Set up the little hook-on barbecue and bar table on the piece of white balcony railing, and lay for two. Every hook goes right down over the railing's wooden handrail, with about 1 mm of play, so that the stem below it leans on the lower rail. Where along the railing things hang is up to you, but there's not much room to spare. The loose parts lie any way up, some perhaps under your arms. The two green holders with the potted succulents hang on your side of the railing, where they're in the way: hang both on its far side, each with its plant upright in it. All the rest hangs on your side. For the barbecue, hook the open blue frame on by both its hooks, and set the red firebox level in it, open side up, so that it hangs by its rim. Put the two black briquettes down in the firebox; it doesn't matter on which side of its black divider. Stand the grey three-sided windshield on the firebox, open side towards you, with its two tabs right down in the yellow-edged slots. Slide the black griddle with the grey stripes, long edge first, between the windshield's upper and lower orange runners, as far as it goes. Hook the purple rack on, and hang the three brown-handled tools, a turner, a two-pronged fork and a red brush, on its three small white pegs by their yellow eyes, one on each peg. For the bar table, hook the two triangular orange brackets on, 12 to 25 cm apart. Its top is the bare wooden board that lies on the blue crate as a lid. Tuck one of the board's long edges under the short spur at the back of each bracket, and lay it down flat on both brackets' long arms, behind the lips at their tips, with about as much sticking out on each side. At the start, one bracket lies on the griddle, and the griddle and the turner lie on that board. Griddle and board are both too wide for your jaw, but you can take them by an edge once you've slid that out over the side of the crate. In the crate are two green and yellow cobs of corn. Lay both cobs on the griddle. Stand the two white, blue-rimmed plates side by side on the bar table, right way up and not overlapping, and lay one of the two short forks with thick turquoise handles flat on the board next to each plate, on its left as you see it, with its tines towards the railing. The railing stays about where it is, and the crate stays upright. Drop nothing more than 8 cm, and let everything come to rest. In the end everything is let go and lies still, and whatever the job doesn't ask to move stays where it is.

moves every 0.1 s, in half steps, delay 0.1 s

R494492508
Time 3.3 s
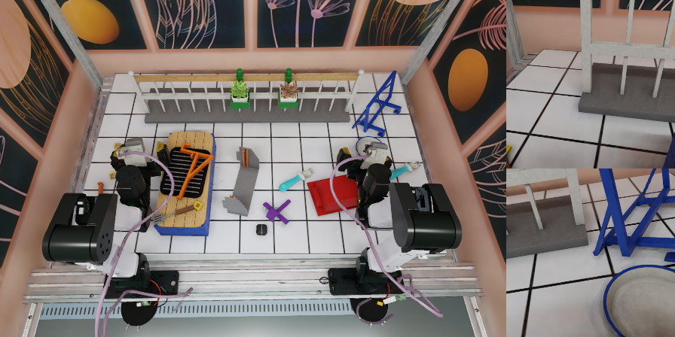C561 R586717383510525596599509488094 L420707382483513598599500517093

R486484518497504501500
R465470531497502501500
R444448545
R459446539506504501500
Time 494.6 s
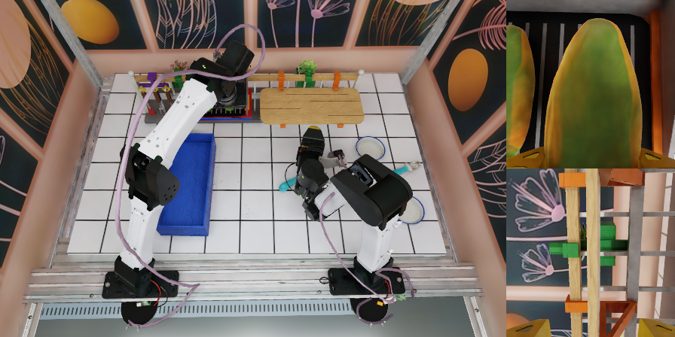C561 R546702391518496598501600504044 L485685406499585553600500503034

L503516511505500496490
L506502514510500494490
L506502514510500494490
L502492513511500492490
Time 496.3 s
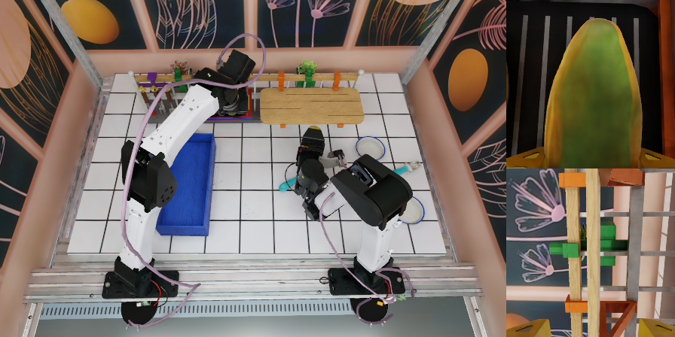C561 R546702391518496598501600504044 L486692408499584555600499503034

L497496496
L499496497
L500496496
L500496496
L500496496
L500498496
L500498496
L500498496
hold
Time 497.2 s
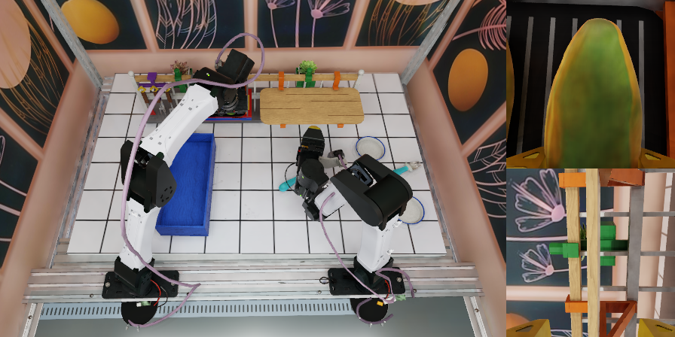C561 R546702391518496598501600504044 L485692408499584555600499503033

hold
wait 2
L501498498500502500516
L501498498500502500516
L501498498500502500511
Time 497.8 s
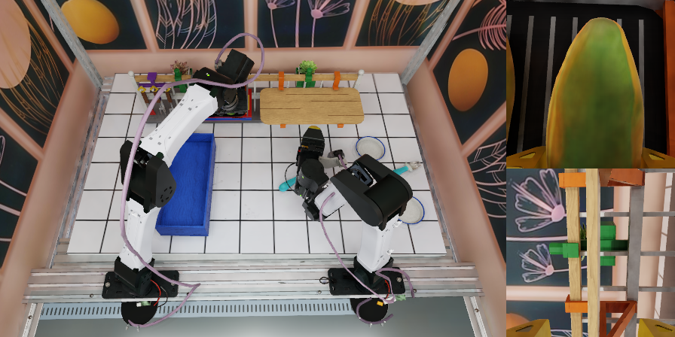C561 R546702391518496598501600504044 L485692408499584555600499503037

L502496501
L501494503
L501494503
L501494503
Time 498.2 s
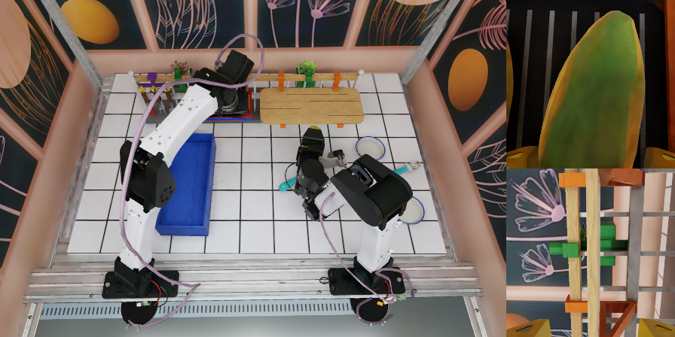C561 R546702391518496598501600504044 L485692408500584554600498503048

L501496503
L501496503
L501498503
L503498504
L503498504
L503498504
L500498504
L500498504
L501500503
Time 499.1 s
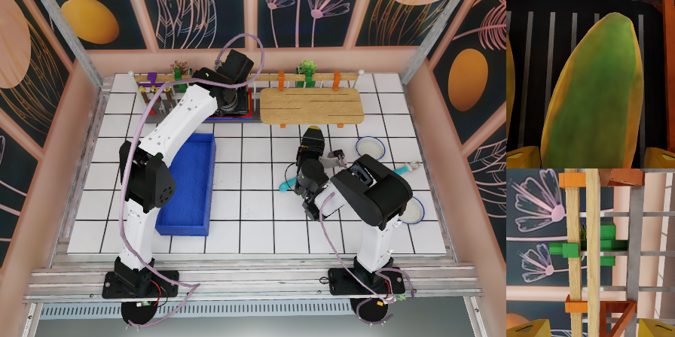C561 R546702391518496598501600504044 L485692408500584554600499503048

L501498503
L503498504
L503500504
L501500503
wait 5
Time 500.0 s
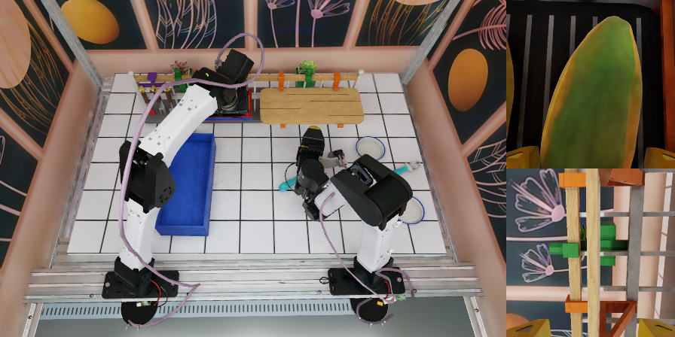C561 R546702391518496598501600504044 L485692408500584555600498502048

hold
R499516493489500494523 L498492492
R499532486479500489523 L495482484496500503500
R498542474470500484512 L498466474
R497540460466498484500 L503452465
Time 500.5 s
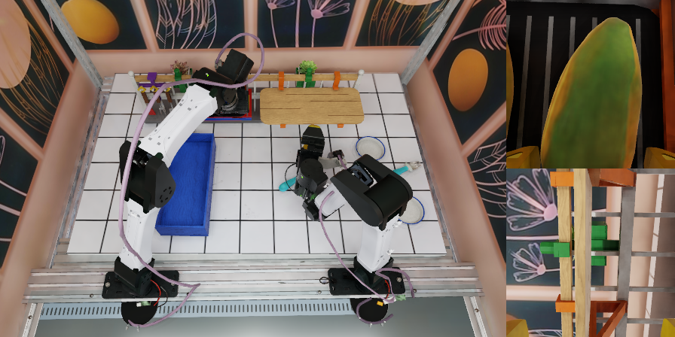C561 R546704391518500598504600499066 L485691408500584554600498502048

R495536445463498485500 L500440462
R499536438459498483500 L496442457
R500538436460498481500 L494450456495498504500
R505540435459498480500 L489452460495496504500
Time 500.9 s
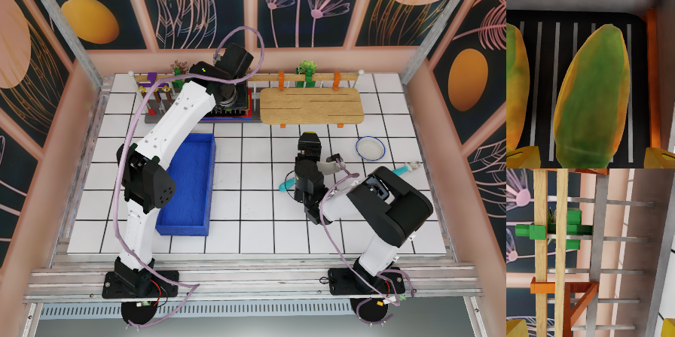C561 R543706385514513598509599486067 L485684405501584555600498502048

R503534440460500481500 L492460473498496504500
R500526441462500482500 L494474481499496502500
R494520447461496484500 L497494485
R489514453463494485500 L499502486495498504500
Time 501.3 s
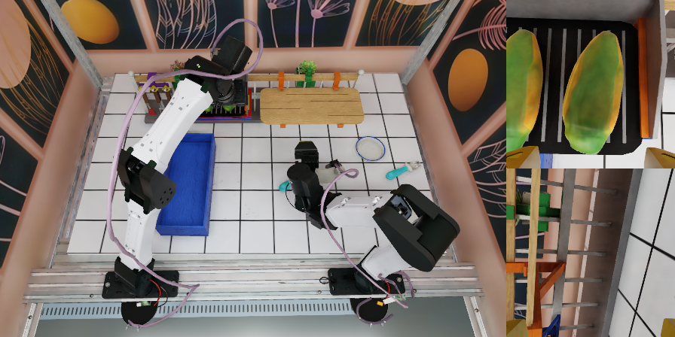C561 R541709376511529595517594470067 L485678403501583556600497502048

R489514458460492485500 L499500486
R484524457455490483500 L499500488
R488532459450490480500 L499500488
R491534461448490479500 L499500488
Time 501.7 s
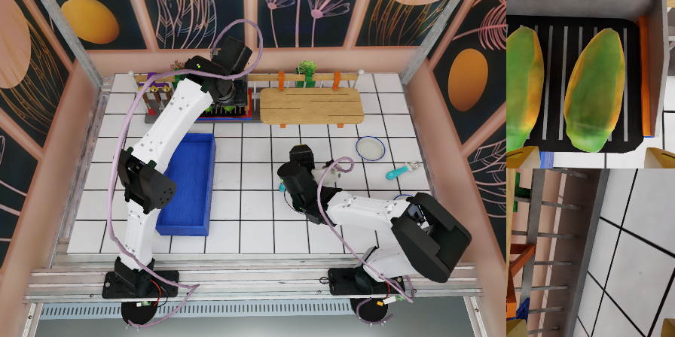C561 R538710372510542590523587457067 L485678403501583556600497502048

R497538464447490476500 L500500491
R500544466445492475500 L501502494
R503544465444492472500 L499506497
R506538467445494475500 L499510502
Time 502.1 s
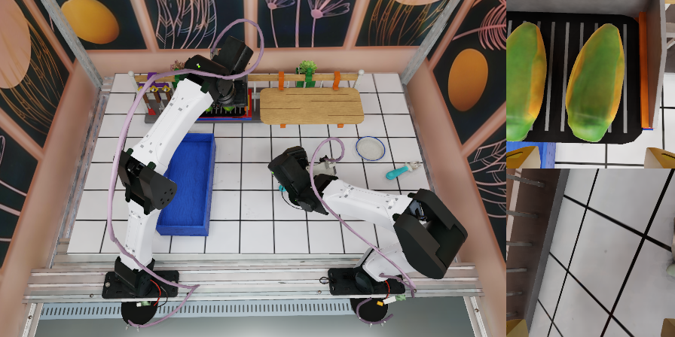C561 R534713369509562578533572439067 L485677401500583556600498503048

R507530465445494475500 L499512502
R509528466445496475500 L501510503
R510526464445496475500 L501510503
R512526461446494473500 L501510503
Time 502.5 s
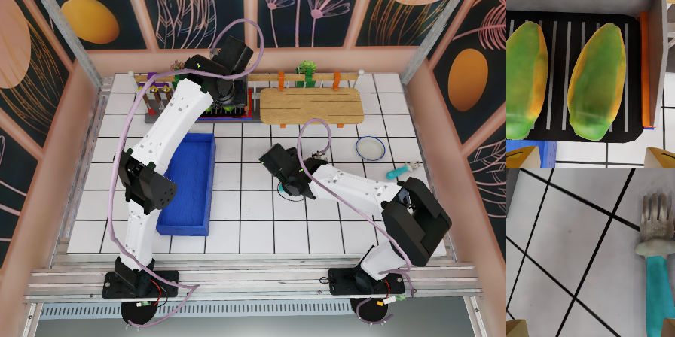C561 R531716367511577562541553426067 L484676401500583555600498503048

R511526458444492472500 L501510503
R509524457444492472500 L501510503
R509522457443490472500 L501510503
R510518456445488471500 L501510503
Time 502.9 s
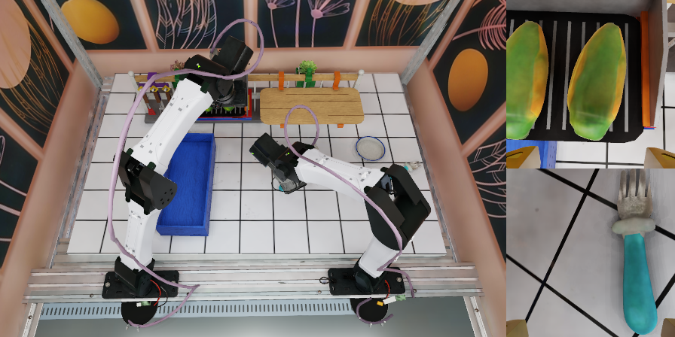C561 R529719366515587547546536419067 L484676401500583555600498503048

R518512458457490475500 L501510503
R520510459460490477500 L501508503
R519508460462490477500 L501508503
R514506469466492479500 L501506503
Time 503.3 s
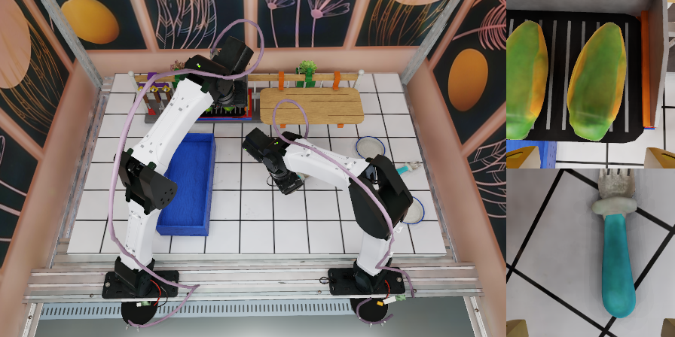C561 R526721363519593530552516416067 L485677401500583555600498503048

R515506476472494480500
R519504481481494481500
R521500486484496483500
R521498486488496484500
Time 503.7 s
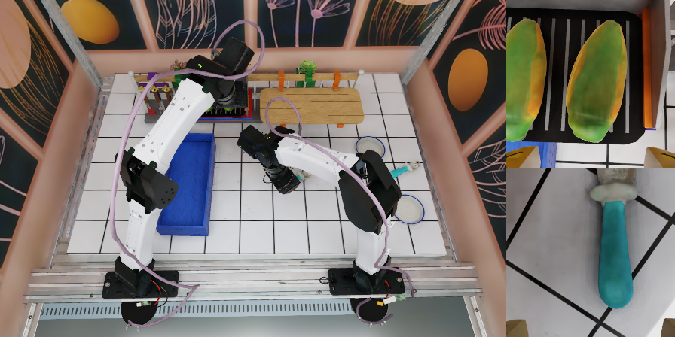C561 R524722363521595524555509417067 L485678401499584555600499503048

R522498485488496484500
R525498484490498485500
R525500484490498485500
R525498484490498485500
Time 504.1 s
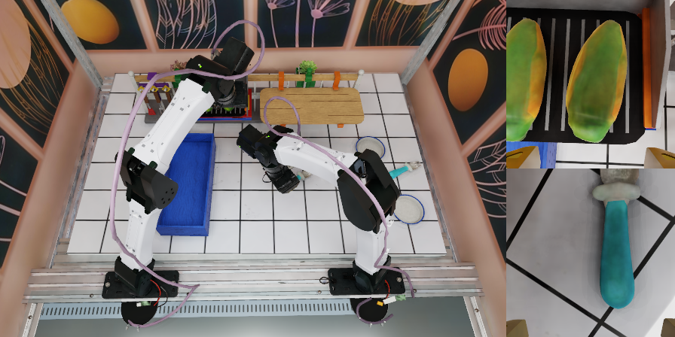C561 R524722363522595524555508417067 L485678401499584555600499503048

R525500484490498485500
R524498485491498486500
R520498488492500489500
R516498491496500491500
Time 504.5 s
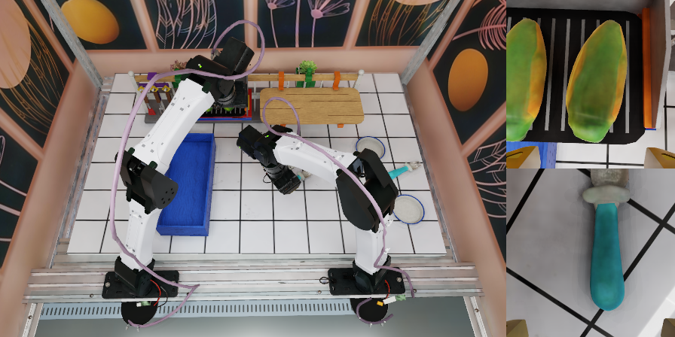C561 R525722362525595521556504417067 L485678401499584555600499503048

R511498497498500495500
R507498499
R504500502
hold
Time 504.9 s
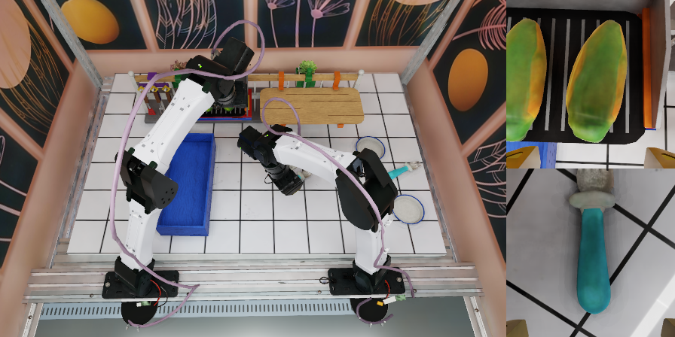C561 R527722361527594519556500417067 L485678401499584555600499503048

hold
hold
hold
R502520508502498501500
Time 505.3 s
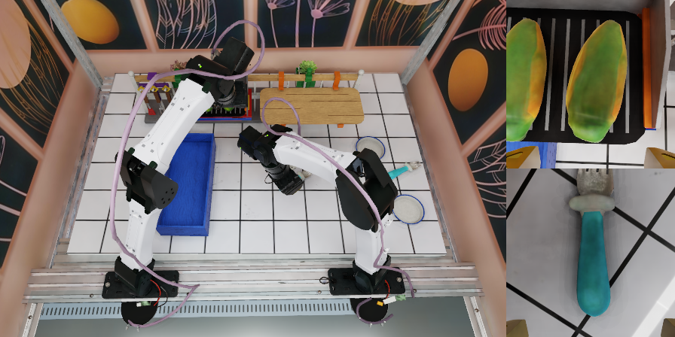C561 R527722361528594519556500417067 L485678401499584555600499503048

R504540514503496504500
R510558519503496504500
R511564517
R506556519504496505500
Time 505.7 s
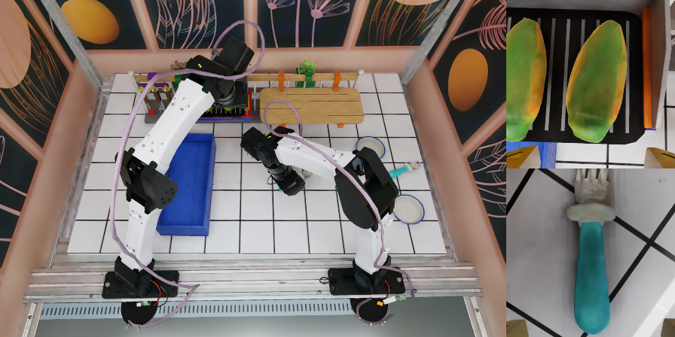C561 R529725362528594519557500418067 L485678401499584555600499503048

R499540515506496506500
R495534513506496506500
R496532512504498505500
R500532509
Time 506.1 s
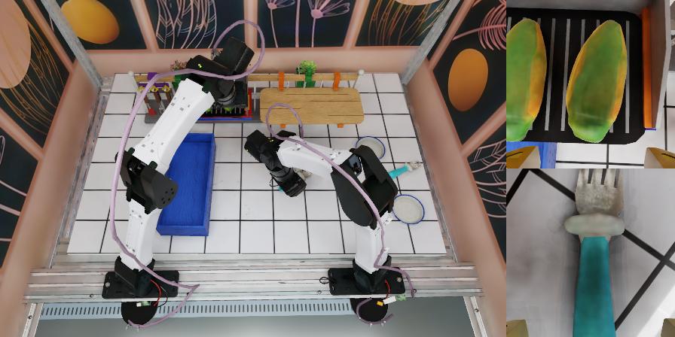C561 R531731364527594520558501419067 L485678401499584555600499503048

R502534505
R502532505
R500526504
R504524502502500501500
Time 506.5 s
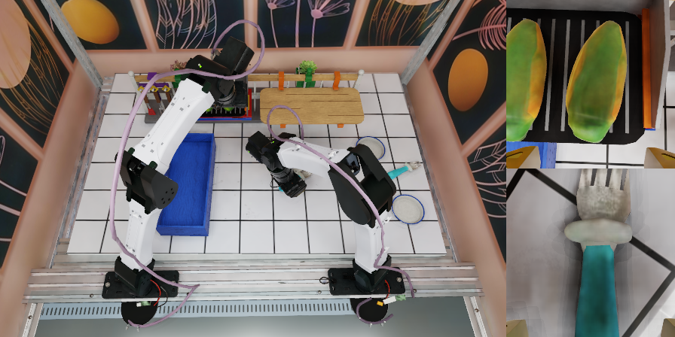C561 R531734364527594520558501419067 L485678402499584555600499503048

R507524499500500500500
R505522498
R504518497
R501516498
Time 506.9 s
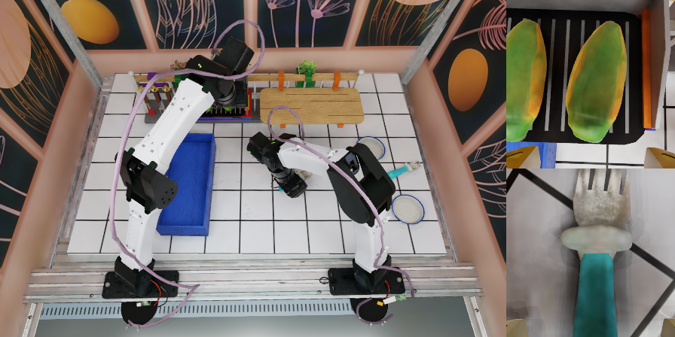C561 R532735365528594520558500418067 L485678402499584555600499503048

R501514498
R501514498
R501514498
R498510499
R496506503
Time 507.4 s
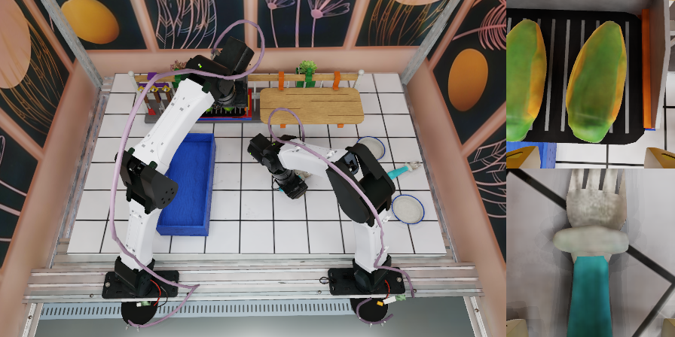C561 R532737364528594520558500418067 L485678402499584555600499503048

R496502503
hold
hold
hold
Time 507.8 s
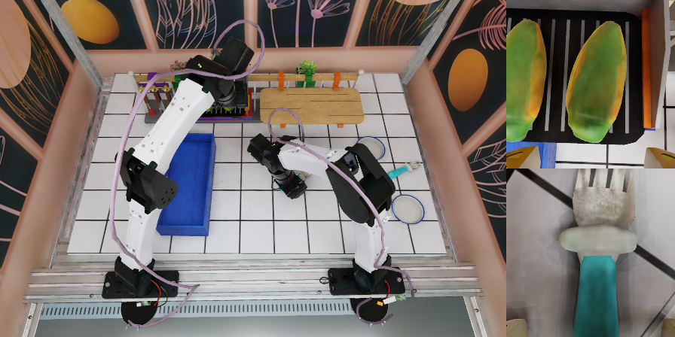C561 R532737365527594521558501418067 L485678402499584555600499503048

R501500498498500499460
R501500498498500499460
R501500498498500499462
R501500498498500499482
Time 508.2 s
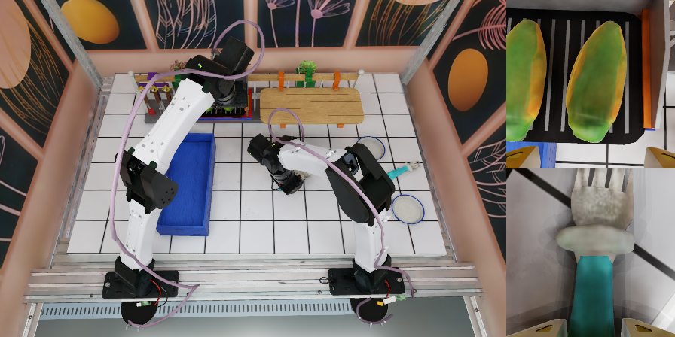C561 R532737365527594520558501418027 L485678402499584555600499503048

R501498498498500499485
R501498498498500499485
R501498498498500499485
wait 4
R502480496
R504462493496500498490
R504436497498496499490
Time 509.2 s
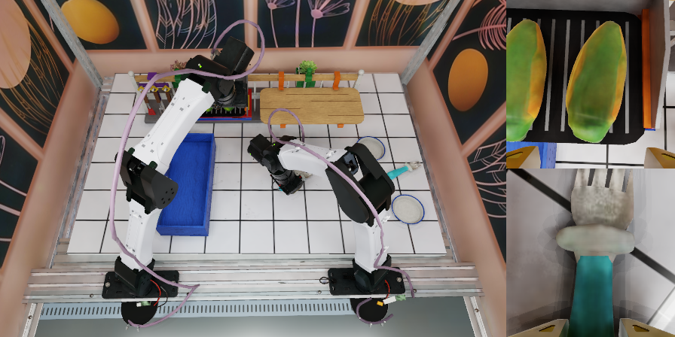C561 R533737364528594519558499419025 L485678402499584555600499503048

R501414503501494503490
R509390496503484504490
R517368489503478504490
R527346480504468505490
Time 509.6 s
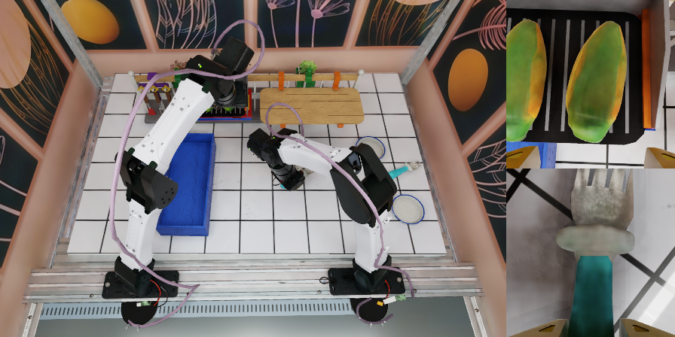C561 R534729364530594517562495421025 L485678402499584555600499503048

R533340477503462506490
R538342471502458505490
R539346464498454504490
R535352464498452508490
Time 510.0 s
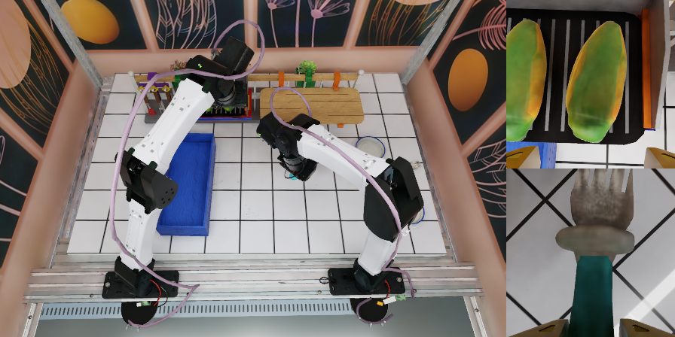C561 R538707361525594523574497433025 L485678402499584555600499503048

R529356463497450510490
R524374488501448512490
R517392511503446511490
R509430543506450510490
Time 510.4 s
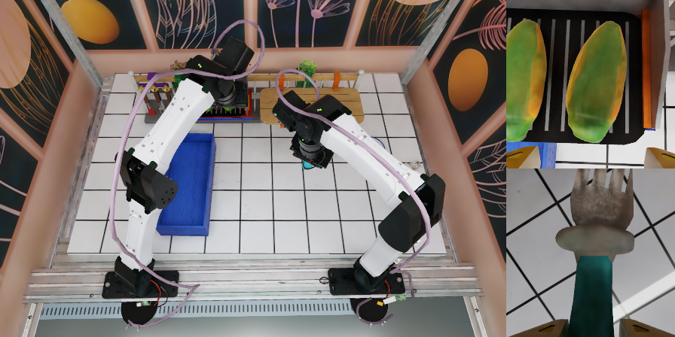C561 R543688360517595527587498451025 L485678402499584555600499503048

R497456564508456511490
R487476579510458512490
R478486570510466512490
R481486578511468513490
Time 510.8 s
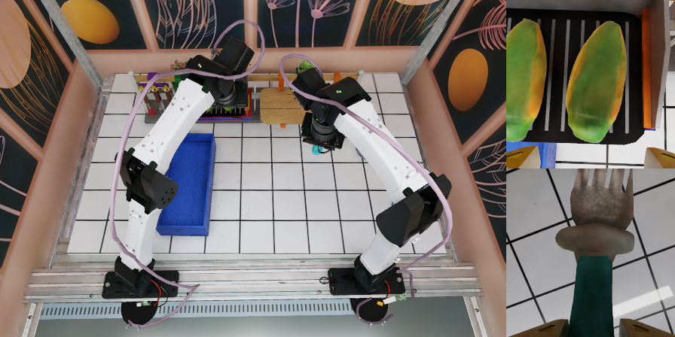C561 R547683368512595527595497468025 L485678402499584555600499503048

R483480591515468515490
R488476607519466515490
R493480614518466514490
R492480612518464514490
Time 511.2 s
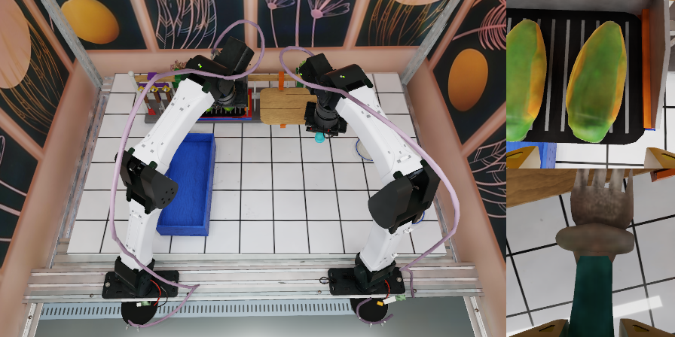C561 R549684379509596527598497480025 L485678402499584555600499503048

R490478608518466514490
R494484604517468511490
R497486603517470511490
R497488582515476510490
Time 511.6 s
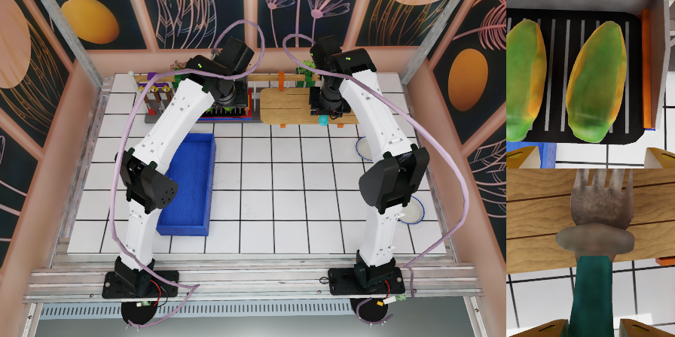C561 R552685394504596529600498493025 L485678402499584555600499503048

R495492572516482509490
R490492561519486508490
R488490560520490509490
R485486558522492510490
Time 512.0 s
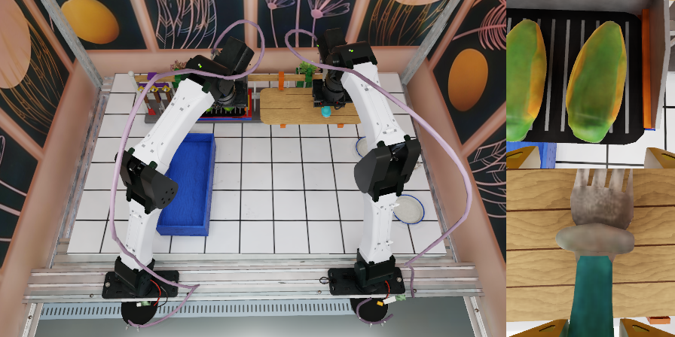C561 R555687402503596529600497499025 L485678402499584555600499503048

R486488552521496511490
R484490543518498512490
R482492533517498511490
R482498529515498510490
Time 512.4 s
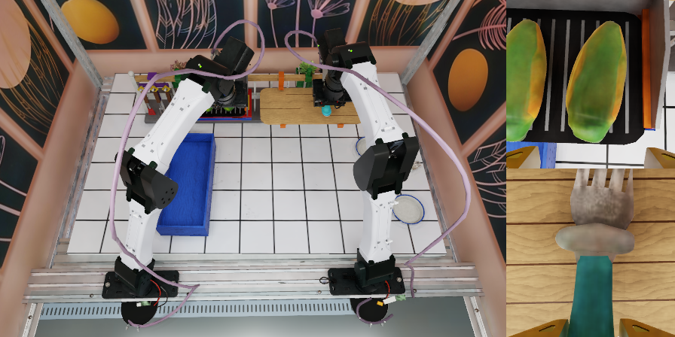C561 R556690404503595530600496501025 L485678402499584555600499503048

R483504527512498511490
R482504525512498511490
R484498525513498509490
R484494525515498510490
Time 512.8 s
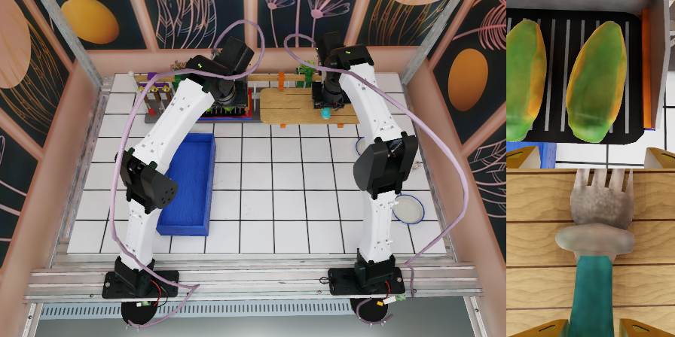C561 R556693404504596527600496501025 L485678402499584555600499503048

R483486527517498511490
R483484527517498511490
R483480527517498511490
R483478527517498511490
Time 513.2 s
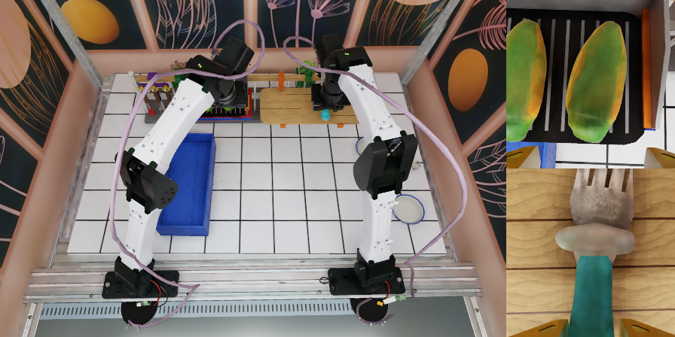C561 R556694404504596526600496501025 L485678402499584555600499503048

R483478527517498511490
R484480525515500510490
R489482521514500508490
R492484514511500506490
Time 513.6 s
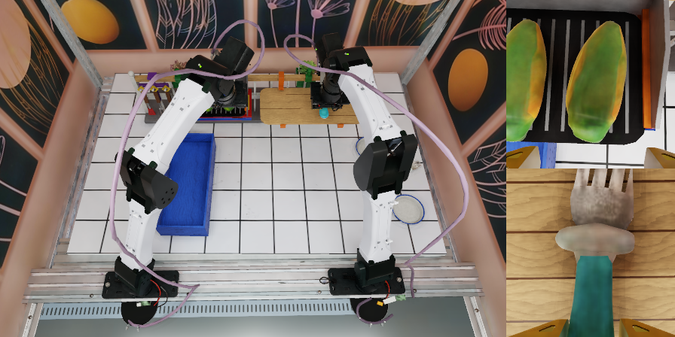C561 R555694406502596529600497501025 L485678402499584555600499503048

R495486509507500504490
R499486502505500503490
R501486498
R501488498
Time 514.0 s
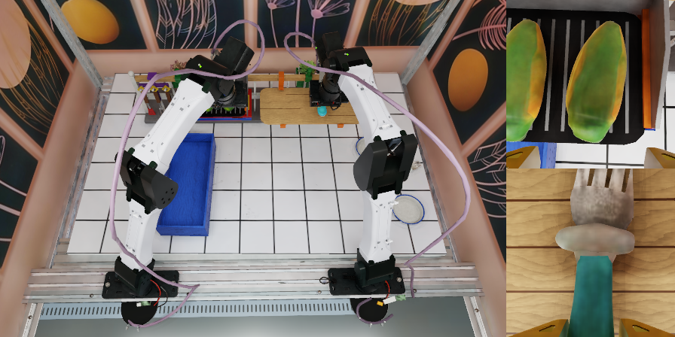C561 R554694408500595532600500502025 L485678402499584555600499503048

R502488496
R502492496
R502496496
hold
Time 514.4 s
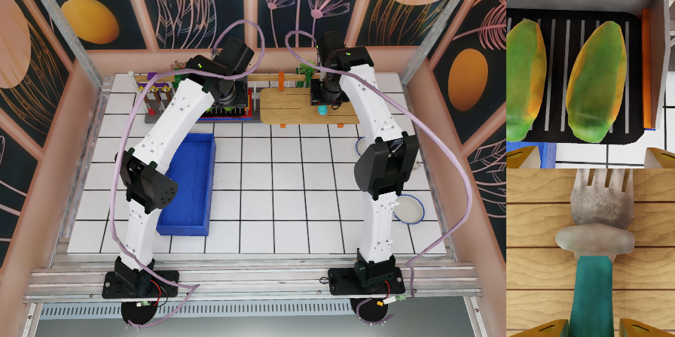C561 R554692408499594533600500502025 L485678402499584555600499503048

hold
hold
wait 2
R500506500
R500510500
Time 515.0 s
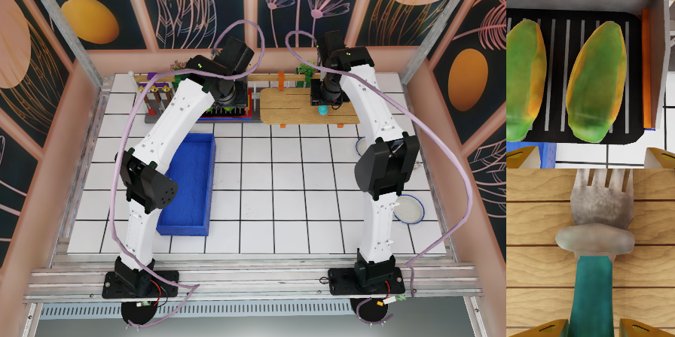C561 R554692408499594533600500502025 L485678402499584555600499503048

R499518502
R498520504
R499512506
R498510508
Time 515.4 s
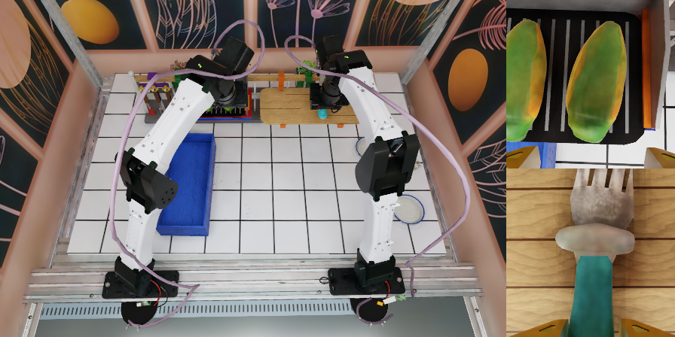C561 R554696406500595531600500502025 L485678402499584555600499503048

R498506508
R498510508
R498506508
R498508508
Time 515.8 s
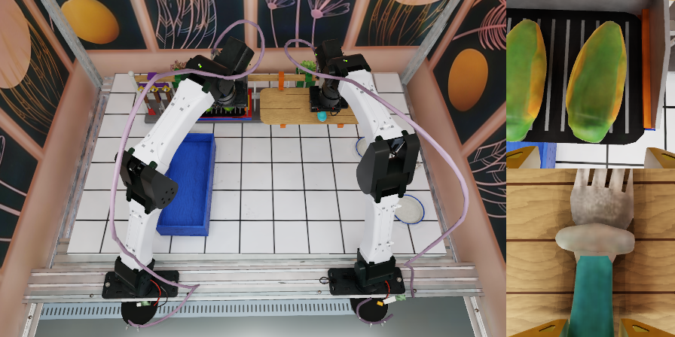C561 R554698407500595531600500502025 L485678402499584555600499503048

R499510506503502499490
R497508505
R497502505
R498502504
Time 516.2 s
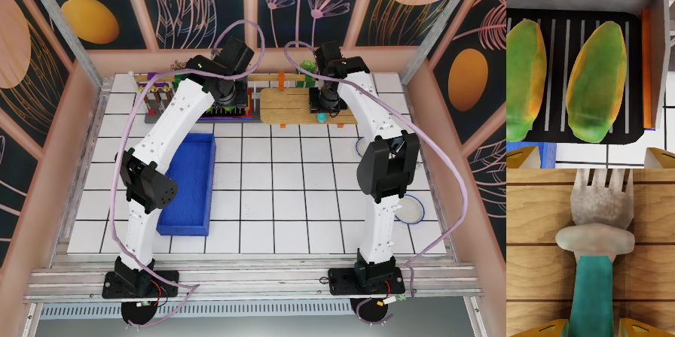C561 R554700407500595532600500502025 L485678402499584555600499503048

hold
hold
hold
R499500502500500500515
